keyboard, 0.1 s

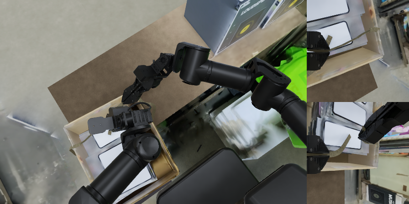R -109 967 267, -63 65 -43, -57 -1 82, 4. L -165 933 171, -39 92 8, -17 -16 97, 5. Camera 1262, 0 97 26, 100 0 0

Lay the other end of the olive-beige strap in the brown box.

R> a1 f3 s1 x4 L> d3 f13 w1 x5
